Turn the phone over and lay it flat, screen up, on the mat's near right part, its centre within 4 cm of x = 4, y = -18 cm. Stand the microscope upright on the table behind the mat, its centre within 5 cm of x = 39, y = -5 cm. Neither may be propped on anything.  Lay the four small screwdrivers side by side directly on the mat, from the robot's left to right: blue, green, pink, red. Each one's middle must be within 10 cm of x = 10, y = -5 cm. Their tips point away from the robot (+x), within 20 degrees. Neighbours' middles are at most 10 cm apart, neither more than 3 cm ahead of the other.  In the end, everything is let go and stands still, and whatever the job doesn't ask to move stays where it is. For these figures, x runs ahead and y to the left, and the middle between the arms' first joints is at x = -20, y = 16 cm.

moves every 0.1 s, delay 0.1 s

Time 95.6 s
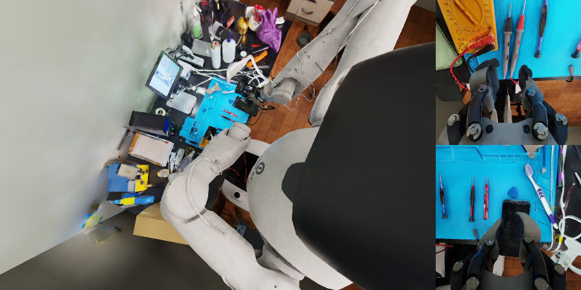C584 R532699338446581525536496593017e602582353 L511713275488599510543496590027e476598226

L485498467498507502500e492476491
L483499465498507502500
L489499476498504501500
L490499476498504501500
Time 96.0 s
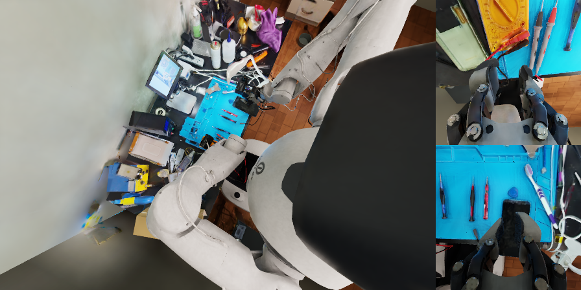C584 R532699338446581525536496593017e602582353 L505712263487599509551499586028e473591222

L488499471498507502500e497481494
L484500464497507502500e497478493
L488499477498505502500
L489499476498504501500
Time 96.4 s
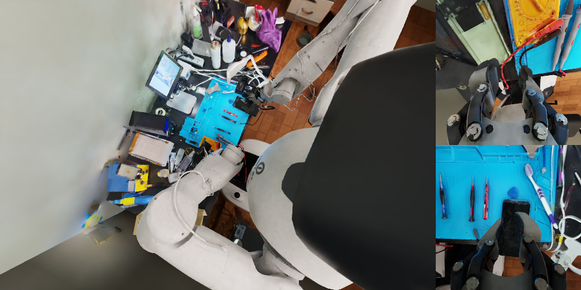C584 R532699338446581525536496593017e602582353 L500712252486599508558502582028e471585219

L488500471499506501500
L484500463497507502500
L490500476498504501500e501488497
L490499477498504501500e501488496
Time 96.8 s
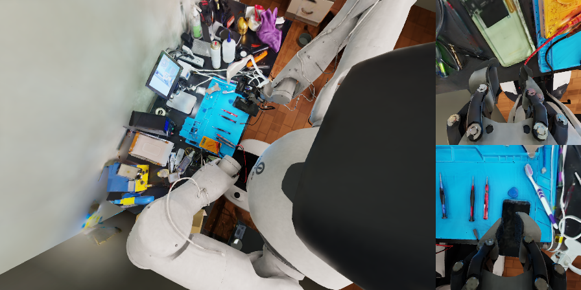C584 R532699338446581525536496593017e602582353 L496712241485599507564504577028e469581215

L487499471498507502500
L485500463497507502500
L491500475498504501500
L490501476498503501500
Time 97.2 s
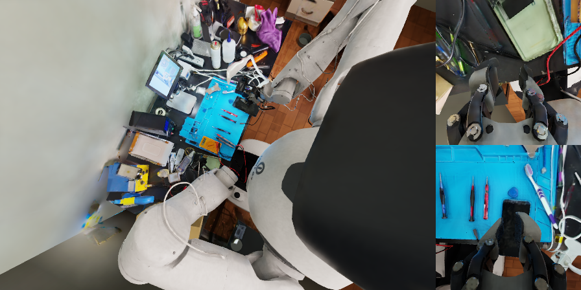C584 R532699338446581525536496593017e602582353 L491712231483598506570508571028e468577212

L487502471499505501500
L484502463498506501500
L490501476498503501500e494498488
L490505476498501501500e492504487
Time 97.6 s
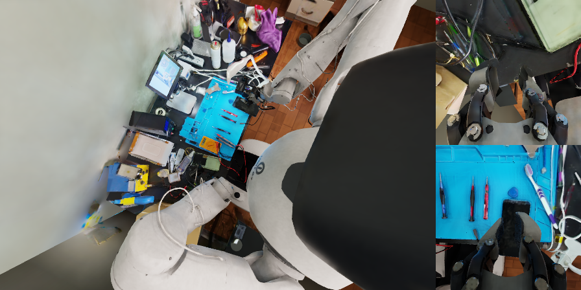C584 R532699338446581525536496593017e602582353 L486712220482598506575510565028e467576209

L490509474499502500500
L490510469
L491507476
L493507481
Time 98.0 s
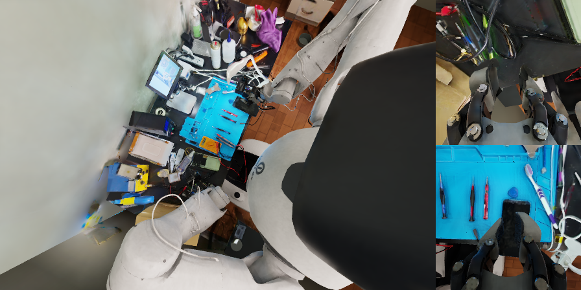C584 R532699338446581525536496593017e602582353 L482715211482598505577511563028e465577205

L494507485
L495507487
L495505490
L496504492
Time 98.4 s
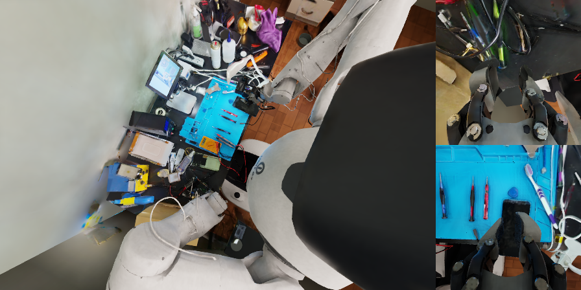C584 R532699338446581525536496593017e602582353 L480718205482598505577511563028e464579203

L496504493e496504493
L497504494e496504492
L497503494
L497503494
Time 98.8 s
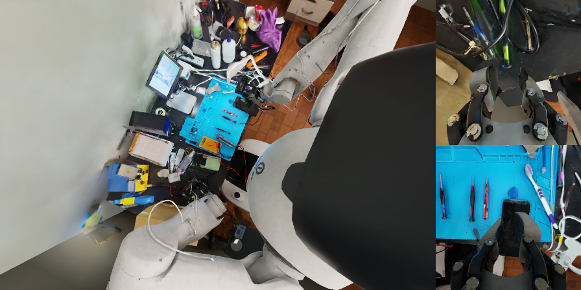C584 R532699338446581525536496593017e602582353 L479719202482598505577511563028e462580201

L497503495
L498502497
hold
hold
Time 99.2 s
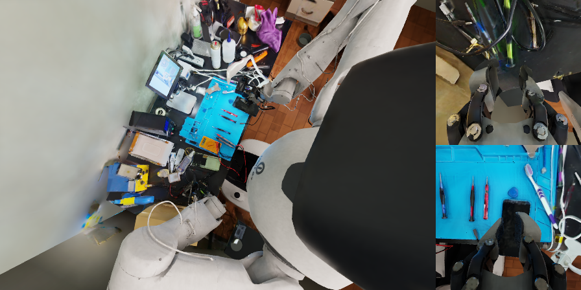C584 R532699338446581525536496593017e602582353 L479720201482598505576511564028e462581200

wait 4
L500502501
L500505501499499500500
L500506501
L501505501
L500505500
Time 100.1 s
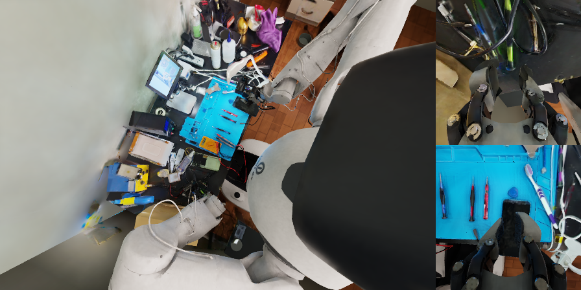C584 R532699338446581525536496593017e602582353 L478722201482598504576511564028e462583200

L500506500
L499506501500499500500
L500506501
L500506501
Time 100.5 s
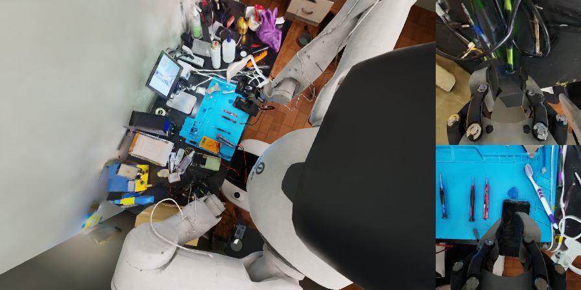C584 R532699338446581525536496593017e602582353 L478724201482598504575511565028e462585201

L500507501
L500504501
L500503501
L500502501
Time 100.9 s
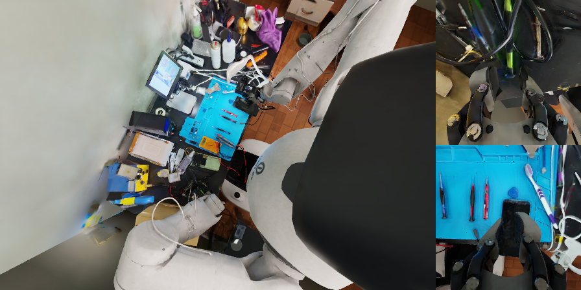C584 R532699338446581525536496593017e602582353 L478726201482598504575511565028e461587201

L500503501
L501503501
L501503500
L501502501
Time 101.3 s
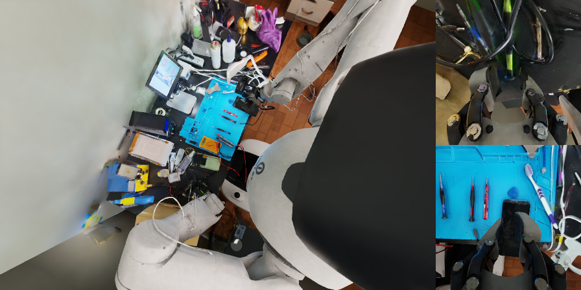C584 R532699338446581525536496593017e602582353 L478727201482598504575511565028e461588201

L500502501
L500502501
L500503501
L500500500
hold
L500498500
L500497500
L500498500
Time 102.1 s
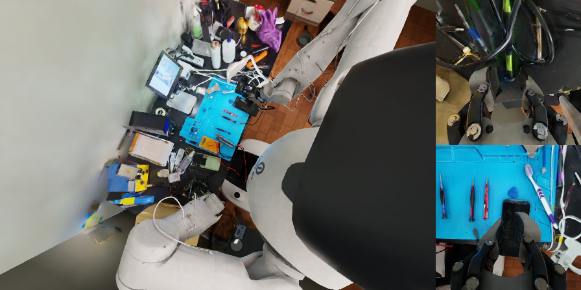C584 R532699338446581525536496593017e602582353 L478727201482598504575511565027e461588201

L501499499500500500472
L501499499500500500472
L501499499500500500483
L501500500500500500485
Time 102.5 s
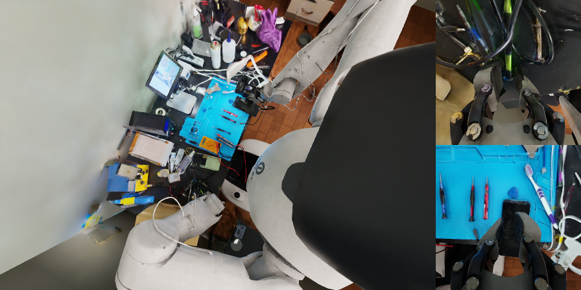C584 R532699338446581525536496593017e602582353 L478727201482598504575511565015e461588201

L500500500500500500485
L500500500500500500485
L502497499
L504494497
L512494491
L520496486
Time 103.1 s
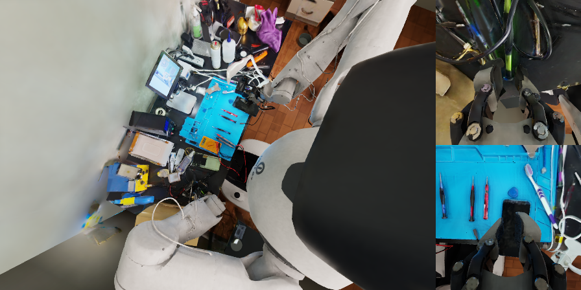C584 R532699338446581525536496593017e602582353 L479725200481598505575511565015e461588200

L524498483
L523498484
L517497489
L513497493e497504492
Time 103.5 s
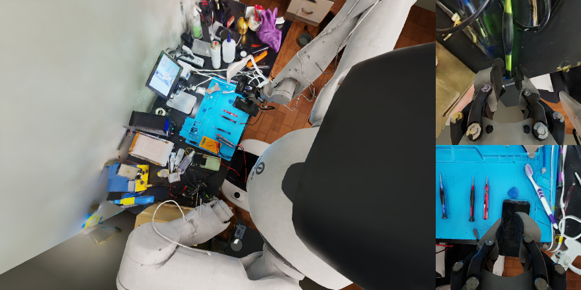C584 R532699338446581525536496593017e602582353 L486724195481598504575511565015e460590198

L509495497e498501492
L509493500
L507491503
L505489506
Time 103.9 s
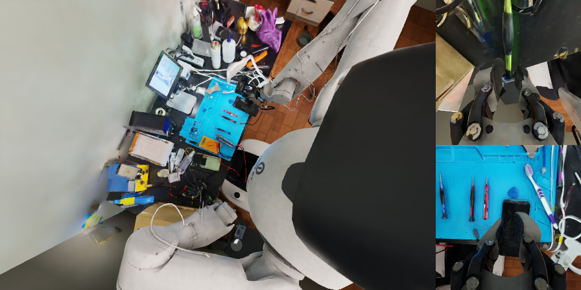C584 R532699338446581525536496593017e602582353 L490722194482598504575511565015e460590196

L504482511
L505476516
L503483512
L501494506
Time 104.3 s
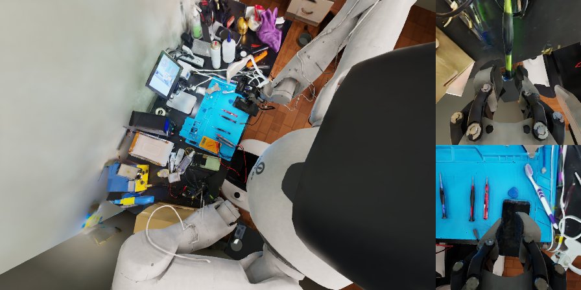C584 R532699338446581525536496593017e602582353 L492715198482598504575512565015e460585197

hold
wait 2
L502497515500499499490
L503494530501497499490
L501494531503498500490
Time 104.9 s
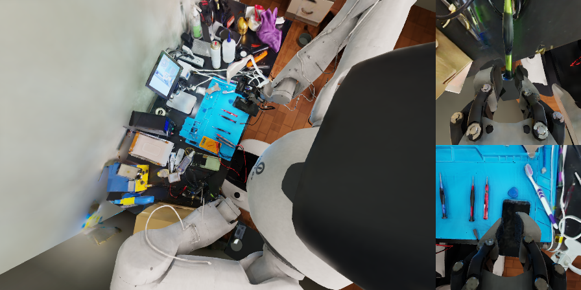C584 R532699338446581525536496593017e602582353 L493714201483598503574511566015e461583198

L502496531503498499490
L504496533502497498490
L504495541503497499490
L502497526
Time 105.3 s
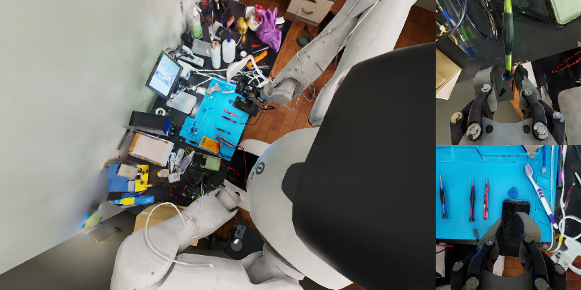C584 R532699338446581525536496593017e602582353 L494712214484599505572508569015e462582200

L504499526502498499490e506498514
L508500529502496498490e507500517
L508498540504496499490
L505499525502497499490
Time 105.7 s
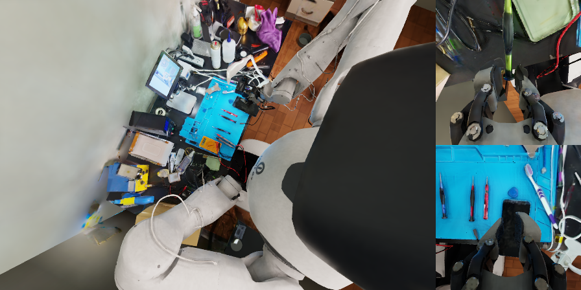C584 R532699338446581525536496593017e602582353 L497711225486599507568505573015e464582205

L506500525502497499490
L508501530502496498490
L511501539504496498490e509505518
L507501524502497499490e508500515
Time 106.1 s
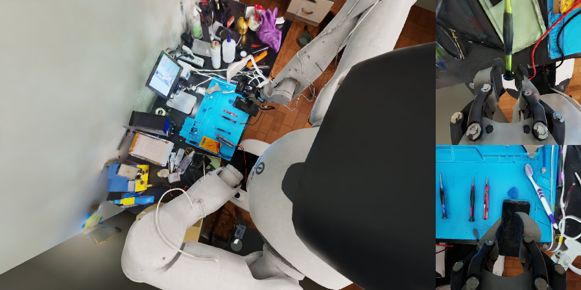C584 R532699338446581525536496593017e602582353 L500711236487599509565501576015e465584209

L506501524502498499490
L507501531503496498490
L510501538504495498490
L507501524502497499490
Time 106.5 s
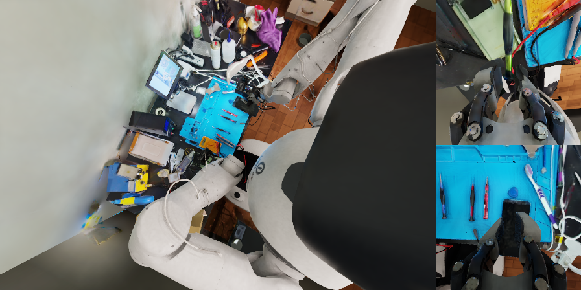C584 R532699338446581525536496593017e602582353 L503712247489599512561497579015e468585215

L507500524502497499490e509502513
L509501530502496498490e510504515
L510500539503496498490
L506501524502497499490
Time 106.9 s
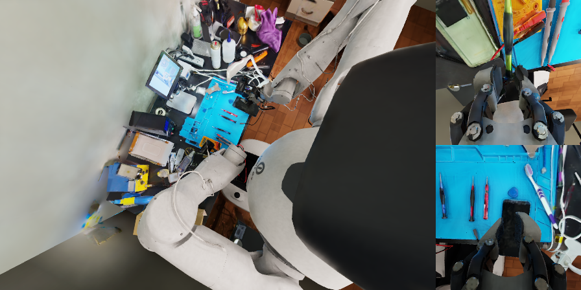C584 R532699338446581525536496593017e602582353 L507712260491599514556494583015e472588220

L507501524502497499490
L509501530502496498490
L511500538503495497490
L507501523502497499490
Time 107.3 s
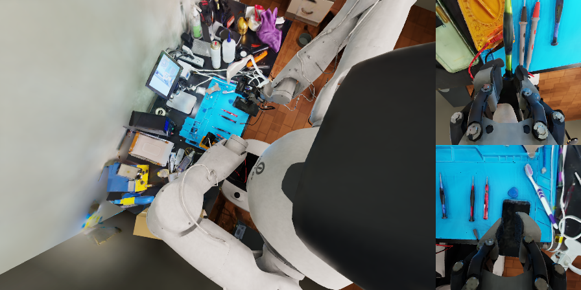C584 R532699338446581525536496593017e602582353 L510712269492598516552491585015e474590224

L507502523502497499490
L509502530502496498490
L511502538503495498490
L507502523502497499490e505515505
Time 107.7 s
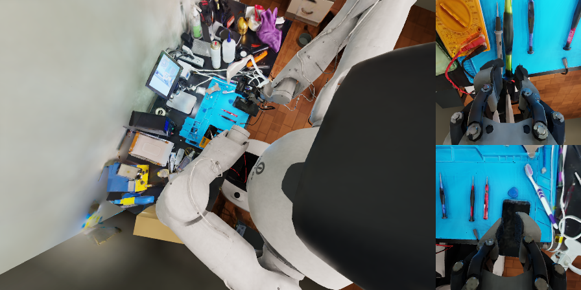C584 R532699338446581525536496593017e602582353 L513713281493598518548487587015e478594228

L507506522501498499490e506518505
L508510528501497498490
L509508529502497498490
L507511523
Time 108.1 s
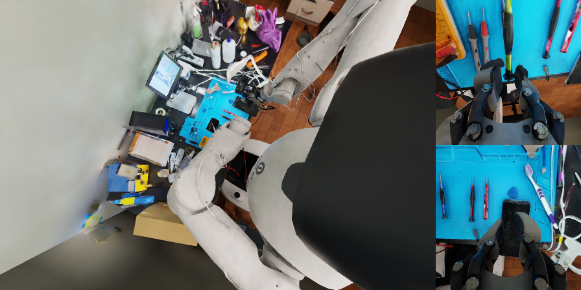C584 R532699338446581525536496593017e602582353 L516715291494598520545485588015e482601232

L506513520
L505512515
L502510510e507517502
L501510508e505517500
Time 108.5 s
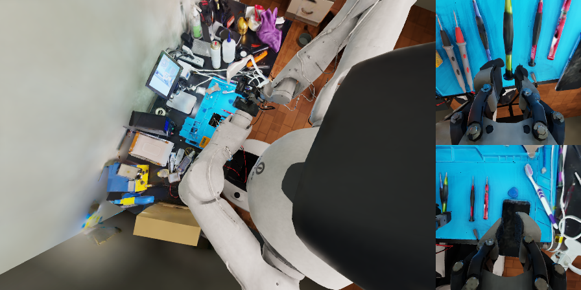C584 R532699338446581525536496593017e602582353 L518719298494598521544484588015e488606235

L503507505
L502506504
L500508502
L500507501
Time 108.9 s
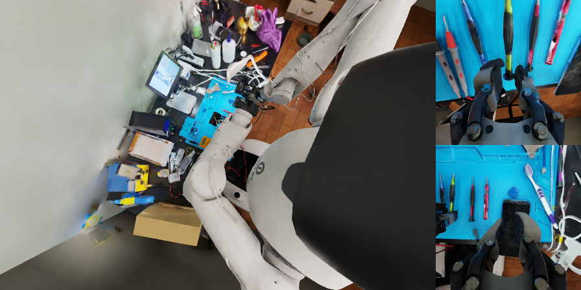C584 R532699338446581525536496593017e602582353 L519723300495598520544484589015e489610236

L500506501
L500506501
L499507500e500511497
L499508500e500512496
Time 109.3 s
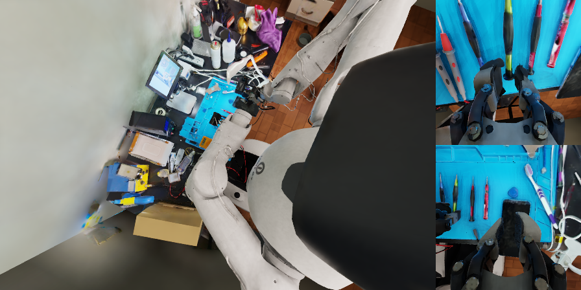C584 R532699338446581525536496593017e602582353 L519725300494598521544484588015e490612236

L501507500
L501503500
hold
hold
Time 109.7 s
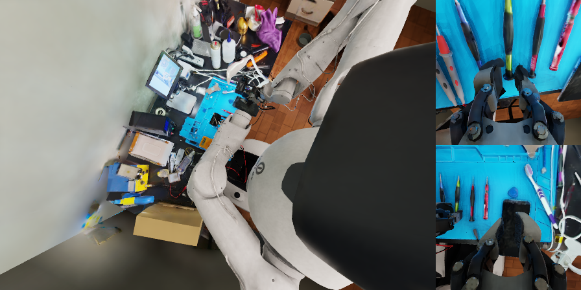C584 R532699338446581525536496593017e602582353 L519726300495598520544484589015e490614235

hold
L499501500500500500514
L499501500500500500509
L500500500500500500507
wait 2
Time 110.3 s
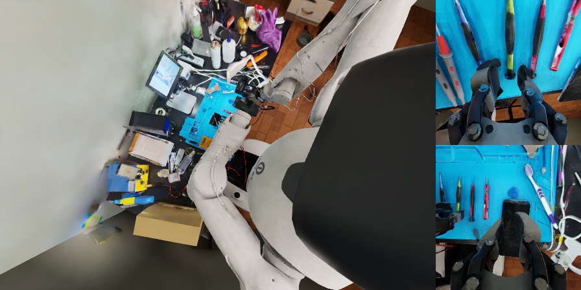C584 R532699338446581525536496593017e602582353 L519727300495598520544484589024e490614235

hold
L500489498
L501478495500500501500
L497467492502500506500
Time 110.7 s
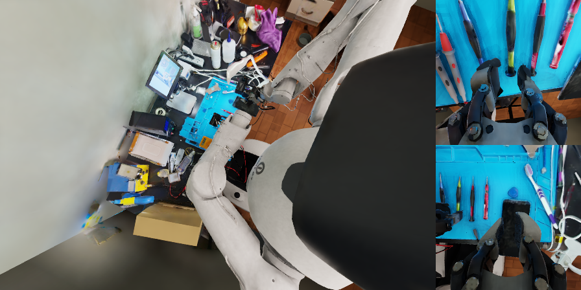C584 R532699338446581525536496593017e602582353 L519724299494598520543484589024e489613234

L495462488503500511500
L495460485504500513500
L496460484504500514500
L495465485503500512500
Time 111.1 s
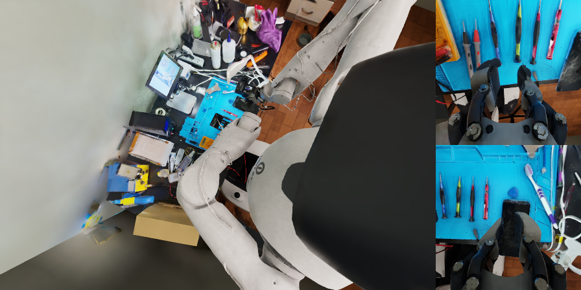C584 R532699338446581525536496593017e602582353 L515710294478595524544488589024e484606233

L496470488503500511500
L497483494502500506500e503482504
L501494499e503490503
hold
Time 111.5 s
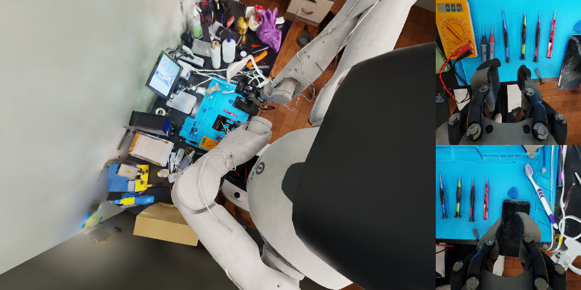C584 R532699338446581525536496593017e602582353 L514700291467591527545490589024e484599233

hold
hold
hold
hold
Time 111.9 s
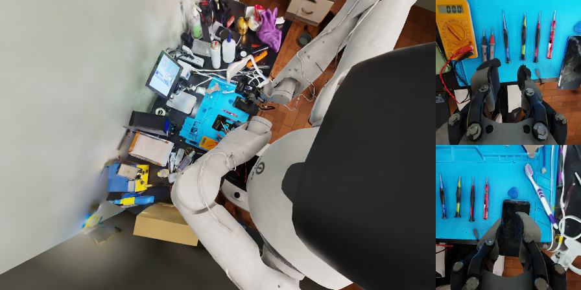C584 R532699338446581525536496593017e602582353 L514700291467591527545490589024e484598233

hold
hold
hold
hold
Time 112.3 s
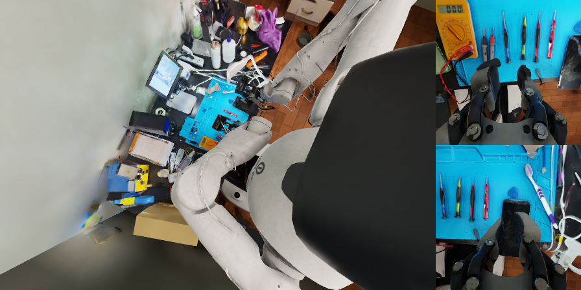C584 R532699338446581525536496593017e602582353 L514700291467591527545490589024e484598233

hold
hold
hold
hold
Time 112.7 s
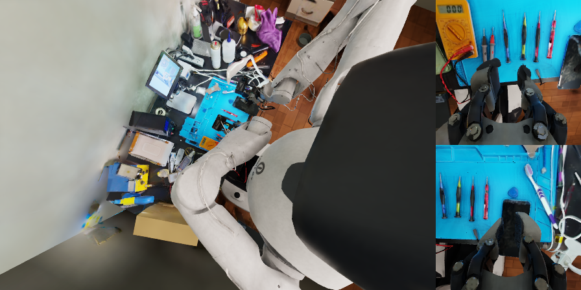C584 R532699338446581525536496593017e602582353 L514700291467591527545490589024e484598233

done
